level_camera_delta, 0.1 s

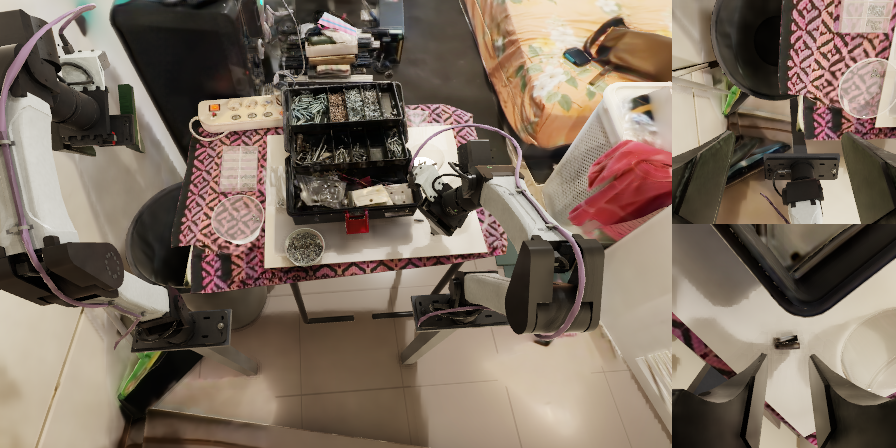R 237 805 413, -36 90 23, 56 1 83, 33. L -405 549 441, -2 89 46, 100 -1 6, 87. Camera 836, 0 89 46, 100 1 0

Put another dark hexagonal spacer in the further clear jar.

R500509498499500499501 L500500500
